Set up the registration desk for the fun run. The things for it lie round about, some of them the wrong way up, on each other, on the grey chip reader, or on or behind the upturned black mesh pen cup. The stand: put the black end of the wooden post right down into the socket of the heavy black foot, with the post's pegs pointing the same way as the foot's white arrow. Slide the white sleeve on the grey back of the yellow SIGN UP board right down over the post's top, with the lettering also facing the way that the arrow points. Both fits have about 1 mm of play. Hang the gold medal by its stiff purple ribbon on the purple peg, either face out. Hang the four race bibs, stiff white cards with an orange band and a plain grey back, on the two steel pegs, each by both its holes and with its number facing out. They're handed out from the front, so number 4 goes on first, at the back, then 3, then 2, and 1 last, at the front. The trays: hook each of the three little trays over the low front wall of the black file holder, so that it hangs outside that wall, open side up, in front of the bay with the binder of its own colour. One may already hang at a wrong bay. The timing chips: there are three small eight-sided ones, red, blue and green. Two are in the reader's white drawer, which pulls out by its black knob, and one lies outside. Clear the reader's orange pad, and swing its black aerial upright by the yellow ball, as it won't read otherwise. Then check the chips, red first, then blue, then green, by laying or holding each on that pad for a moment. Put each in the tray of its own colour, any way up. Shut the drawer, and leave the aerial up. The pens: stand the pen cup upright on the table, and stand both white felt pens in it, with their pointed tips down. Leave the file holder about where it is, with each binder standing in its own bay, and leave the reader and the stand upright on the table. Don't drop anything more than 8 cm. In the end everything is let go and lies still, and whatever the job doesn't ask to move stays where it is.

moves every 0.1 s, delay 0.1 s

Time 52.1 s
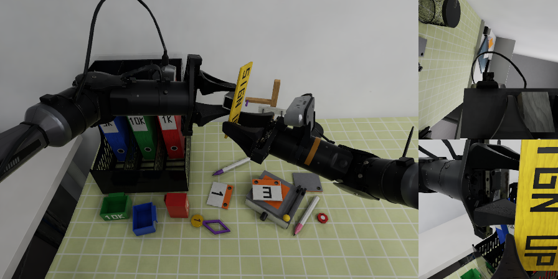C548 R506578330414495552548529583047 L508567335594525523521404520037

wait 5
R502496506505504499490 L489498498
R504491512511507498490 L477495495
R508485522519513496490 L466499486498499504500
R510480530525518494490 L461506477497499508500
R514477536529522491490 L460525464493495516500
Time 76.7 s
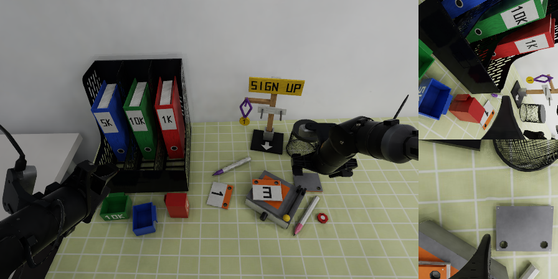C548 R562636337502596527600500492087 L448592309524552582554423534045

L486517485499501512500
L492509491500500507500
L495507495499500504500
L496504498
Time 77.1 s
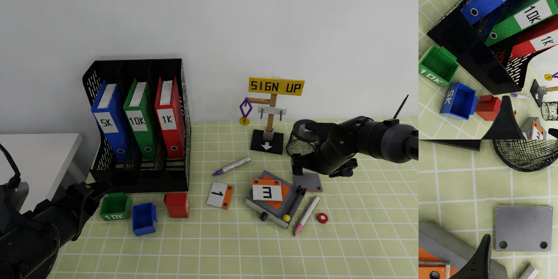C548 R562636337502596527600500492087 L444596304519555582563430533045

L498503499
L499502499
hold
hold
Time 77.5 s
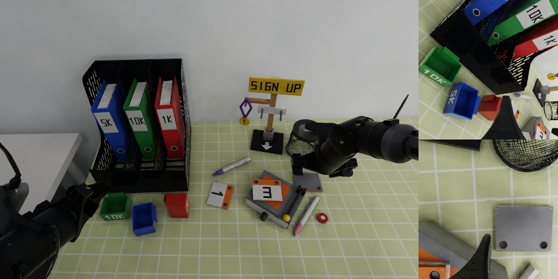C548 R562636337502596527600500492087 L444596304518555581564431533045

hold
hold
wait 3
R501506502
R501512504
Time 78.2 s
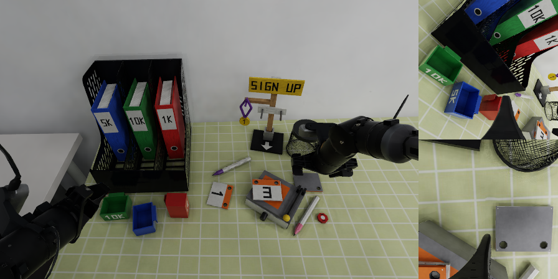C548 R562636337502596527600500492087 L444597303518556581564431533045

R501521507
R500527510
R500525509
R501522507
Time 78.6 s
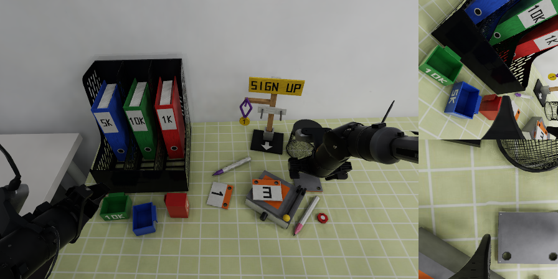C548 R562643339502596526600499493087 L444597303518556581564431533045

R501515505
R502511504
R502507502
R502503501
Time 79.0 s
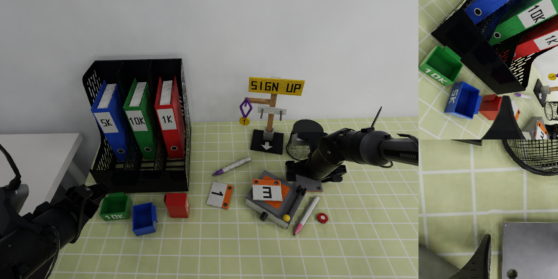C548 R561648341502596527600499494087 L444597303518556581564431533045

R502502501
R502502500
R503502501
R503502501
R502502500
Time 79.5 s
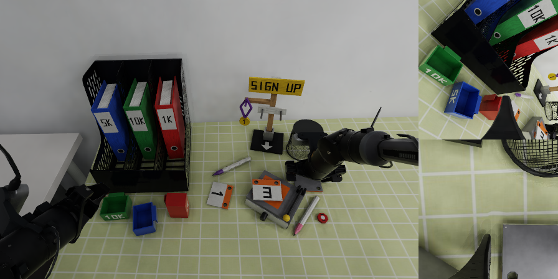C548 R561648341502596528600500493087 L444597303518556581564431533045

R502502499
R501502498
R501502498
R501502498
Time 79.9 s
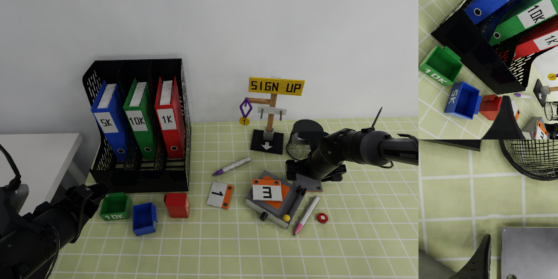C548 R562647342502596528600500493087 L444597304518555581564431533045

R501502498
R501502498
R501503498
R501504498
R501504498
R501504498
R501504498
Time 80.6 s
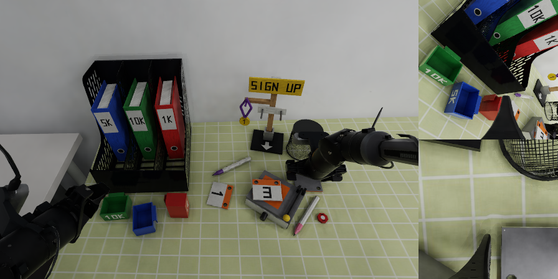C548 R562647342502596529600500493087 L444597304518555581564431533045

R501504498
R501503498
R501503498
R501503498
R501503498
R501503498
R501503498
R501503498
R501503498
R501503498
R501503498499501500495
R501503498499501500495
R500503498499501500491
R499503498499501500491
R498503498499500500491
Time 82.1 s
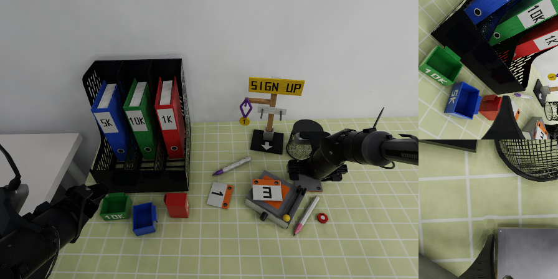C548 R563647342502596529600500493077 L444597304518555581564431533045

R497503497499500500491
R497503498499500500491
R497503498499500500491
R498503498499501500495
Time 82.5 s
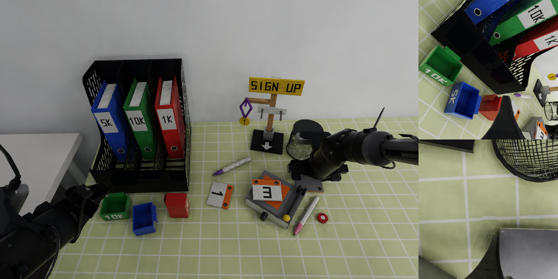C548 R563648342503596529600499493072 L444597304518555581564431533045

R498503498499501500495
R498503498499500500495
R498503498499499500505
R498503498
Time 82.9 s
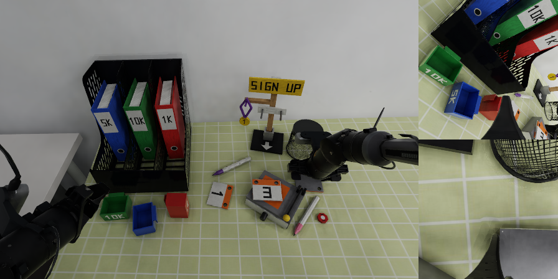C548 R563647342503596529600500491072 L444597304518555581564431533045

R498502498
R498502498
R498502498
R498502498
R498502498
R498502498
R498502498
R498502498
R498502498
R498502498
R498490498 L509502499496502495529
R498478498 L519505498491503491529
R495463502505500501500 L537506496483507483516
R493447509513500503500 L551506494476511477500
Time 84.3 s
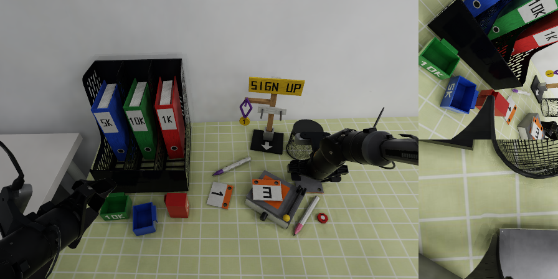C548 R563647340503596526600499491072 L447598303523558578560429535074

R486434520527499508500 L564500490473515473500
R481430525536499512500 L572495487472517470500
R473427521540497517500 L575484485473519469500
R466422516541494520500 L576477484474521468500
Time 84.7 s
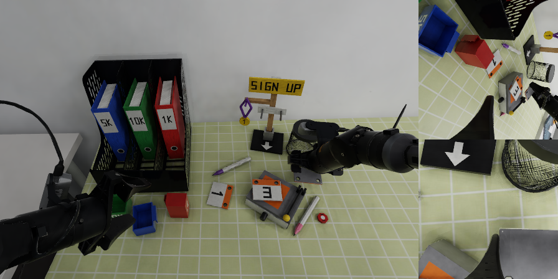C548 R558634343496588547599509491072 L466597301551566555544425549074

R460418504540491524500 L575465484477522466500
R456416494538488527500 L573457484478522465500
R453417480534485529500 L566450487482521465500
R451417469531482530500 L560448490484520466500
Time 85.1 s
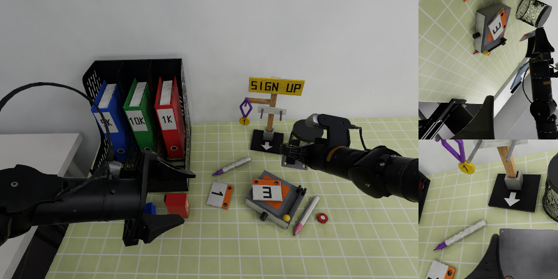C548 R546615342472562574594534506072 L489588298581553526528427562074

R453421456526479530500 L551460493490516474500
R456425448524478530500 L544474495493511482500
R461431439520476529500 L533489496497507491500
R464436434518475528500 L524496497498504495500
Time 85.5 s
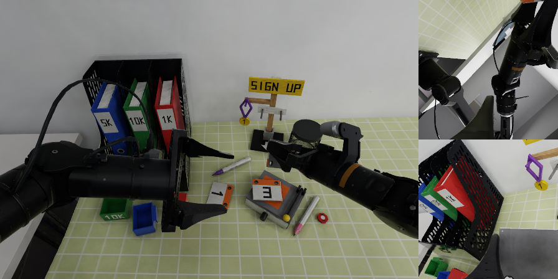C548 R530595326439526575571560537072 L506577296595530507517429568074

R471442432514475526500 L514498499
R475447430512475524500 L508498499
R483456441510479519500 L505497499
R489463452509483515500 L504497498
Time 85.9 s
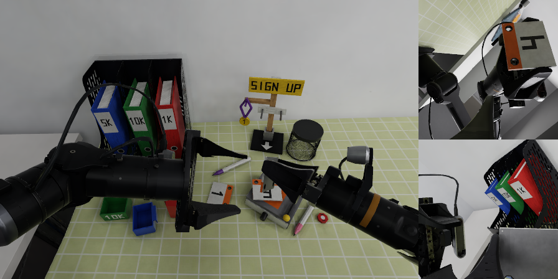C548 R522584307420504560545571555072 L508577297595529507517429568074

R494470467508489510500 L504497498
R497475475508492508500 L504497498
R499479485507495505500 L503498498
R500481491507497504500 L502498498
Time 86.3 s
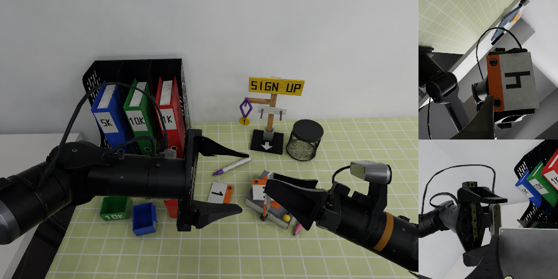C548 R519580297413495550530574560072 L509577297595529507517429568074

R500482494507498502500 L501499498
R500482495507499502500 L501499498
R501483496507499502500
R501483497507500502500
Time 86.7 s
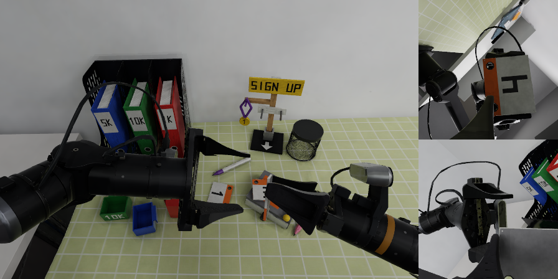C548 R519580296412494548528574561072 L509577297596528506517429568074

R500485498506500502500
R500488499505500501500
R500492501504500501500
R500495501
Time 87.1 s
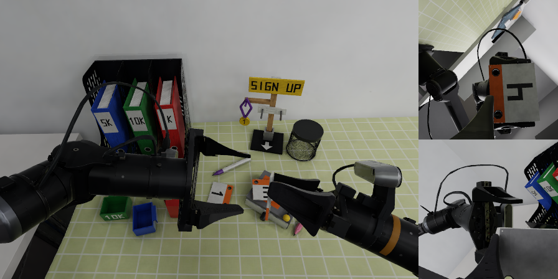C548 R519577295412490547527572565072 L509577296596528506517429568074

R500498501
hold
hold
hold
